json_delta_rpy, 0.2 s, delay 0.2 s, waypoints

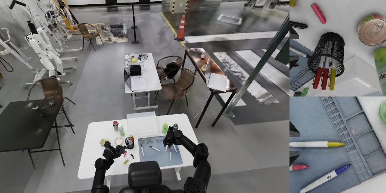R 490 -231 59, 0 1 -100, -36 -93 -1, 25. L 445 172 134, 46 -47 -76, 58 -49 65, 29. Camera -85 -9 1349, 70 -2 -71, -4 -100 -2

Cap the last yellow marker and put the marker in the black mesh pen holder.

{"right": {"position": {"x": 0.2, "y": 0.7, "z": 0.7}, "rotation": {"roll": 0.0, "pitch": -0.3, "yaw": 0.1}, "grip": 0.24}, "left": {"position": {"x": -30.0, "y": 1.2, "z": -20.0}, "rotation": {"roll": -2.3, "pitch": 19.4, "yaw": 22.3}, "grip": 0.28}}
